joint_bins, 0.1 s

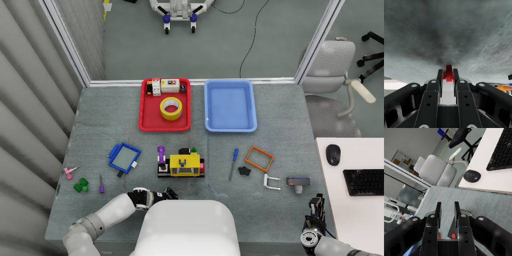R joints -24 -75 88 -101 -52 -20 -64, 317 -519 165, 86 -43 -26, -46 -45 -77, 23. L joints -33 25 -69 -69 109 40 0, 322 17 22, 2 -80 -60, 100 1 1, 17. Camera -14 -23 1292, 49 0 -87, 1 -100 0

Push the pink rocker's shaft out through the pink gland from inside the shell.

128 128 128 128 128 128 128 68 129 135 130 122 131 129 129 53
